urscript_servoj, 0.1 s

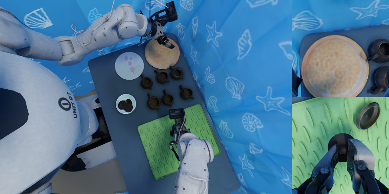R joints 20 -48 -42 -92 -13 -25 35, 441 -191 102, 10 28 -95, 97 -22 3, 12. L joints 69 -77 -86 -105 73 0 -60, 562 243 212, 81 -13 -57, -14 -99 2, 120. Camera 297 -106 821, 7 17 -98, 94 -35 1
servoj([0.3429, -0.8313, -0.7371, -1.6012, -0.2318, -0.4353, 0.6164]) # right
rq_move(229) # right
servoj([1.2048, -1.3497, -1.4953, -1.8279, 1.2693, 0.0027, -1.0535]) # left
rq_move(0) # left

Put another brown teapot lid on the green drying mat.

servoj([0.2918, -0.7935, -0.6972, -1.4751, -0.2962, -0.5639, 0.5570]) # right
rq_move(255) # right
